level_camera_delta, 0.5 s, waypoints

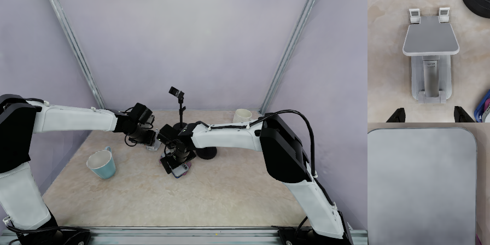R -35 544 368, -18 95 27, 82 -1 58, 91. L -180 500 469, 12 87 48, 97 0 -24, 51. Camera 575, 0 64 77, 100 0 0

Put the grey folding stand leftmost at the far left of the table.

R497470499501500501501 L500500500500500500501
